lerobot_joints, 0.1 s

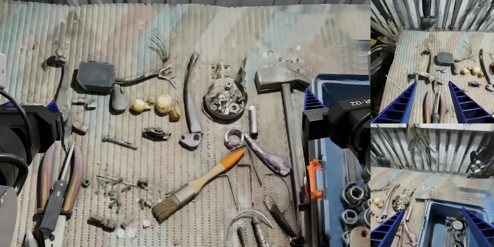R joints -11 -7 -7 -139 -15 88 -93, 437 -217 192, 81 13 -57, 16 -99 -1, 103. L joints -13 9 3 -137 7 95 81, 428 219 170, 73 -4 -69, -2 -100 4, 59. Camera 140 9 831, 36 -1 -93, -2 -100 0
{"right_j1.pos": -10.7, "right_j2.pos": -6.7, "right_j3.pos": -7.4, "right_j4.pos": -139.3, "right_j5.pos": -14.7, "right_j6.pos": 87.7, "right_j7.pos": -93.4, "right_grip.pos": 100, "left_j1.pos": -13.3, "left_j2.pos": 9.2, "left_j3.pos": 3.2, "left_j4.pos": -136.8, "left_j5.pos": 7.1, "left_j6.pos": 94.8, "left_j7.pos": 81.4, "left_grip.pos": 57}

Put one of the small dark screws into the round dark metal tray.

{"right_j1.pos": -10.7, "right_j2.pos": -6.7, "right_j3.pos": -7.4, "right_j4.pos": -139.3, "right_j5.pos": -14.7, "right_j6.pos": 87.7, "right_j7.pos": -93.4, "right_grip.pos": 100, "left_j1.pos": -19.9, "left_j2.pos": 7.4, "left_j3.pos": -3.1, "left_j4.pos": -132.0, "left_j5.pos": 1.1, "left_j6.pos": 107.1, "left_j7.pos": 71.6, "left_grip.pos": 24}
